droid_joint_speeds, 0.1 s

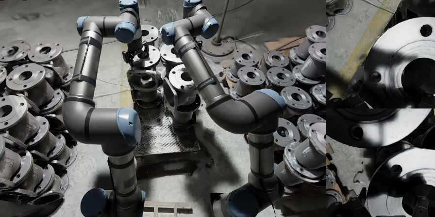R joints -63 -123 -39 -102 86 -142, 719 -105 388, 11 -2 -99, 19 98 0, 74. L joints -91 -115 -50 -104 90 -41, 658 161 388, 0 0 -100, 64 -77 0, 78. Camera -99 9 1069, 56 2 -83, 1 -100 -1

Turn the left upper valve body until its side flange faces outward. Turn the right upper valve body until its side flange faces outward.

[0.01, 0.06, -0.09, 0.03, 0.00, 0.01, 0.16, 0.04, -0.07, 0.11, -0.05, 0.02, 0.74, 0.11]
